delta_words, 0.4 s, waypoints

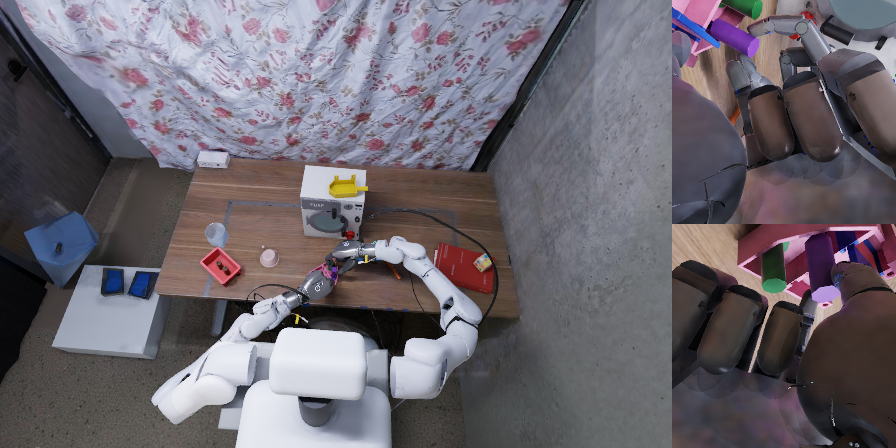R 20 1312 574, -24 94 -23, 68 -1 -73, 18, tips -59 -148 230, -60 -176 229, -25 -141 141, -5 -144 132, 11 -151 128. L -24 1294 508, 2 79 62, 69 -46 57, 30, tips -70 144 216, -71 185 220, -35 149 126, -21 153 116, -2 162 108. Camera 1383, 2 86 52, 100 -2 0

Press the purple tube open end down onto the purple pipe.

R down 5 near 1 tipaway 0 close 18t500500500i500500500 L open 3t500501500i500499500m500500500
